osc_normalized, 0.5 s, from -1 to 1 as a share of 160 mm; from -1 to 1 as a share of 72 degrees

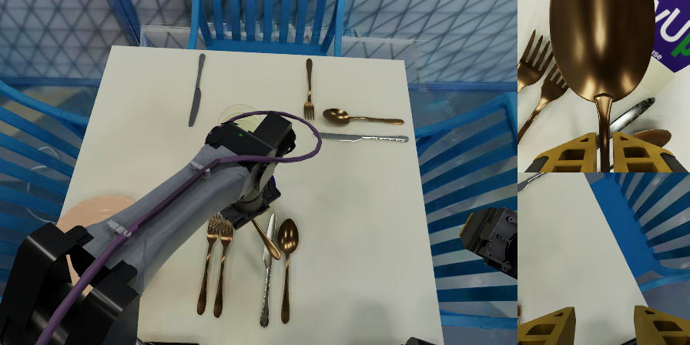R 189 -289 252, 40 -13 -91, -45 -89 -7, 35. L 266 51 86, -2 0 -100, 59 -81 -1, 6. Camera 93 25 698, 38 1 -92, 2 -100 0

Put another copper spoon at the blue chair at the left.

[0.000, 0.000, 0.000, 0.000, 0.000, 0.000, 0.25, 0.476, 0.701, -0.074, -0.011, -0.019, 0.478, 1.00]
